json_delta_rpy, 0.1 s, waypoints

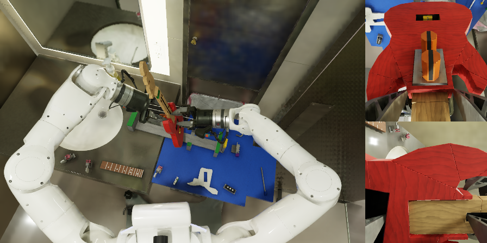R 465 -33 250, 16 96 -25, 5 24 97, 75. L 472 3 293, -9 -79 -60, 99 -10 -1, 50. Camera 40 -39 1083, 44 -2 -90, -2 -100 1

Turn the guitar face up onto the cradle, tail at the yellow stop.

{"right": {"position": {"x": 0.2, "y": 0.4, "z": 2.4}, "rotation": {"roll": 0.8, "pitch": -0.2, "yaw": 0.2}, "grip": 0.40}, "left": {"position": {"x": -0.3, "y": 1.1, "z": -3.0}, "rotation": {"roll": 0.1, "pitch": 0.4, "yaw": 0.2}, "grip": 0.58}}
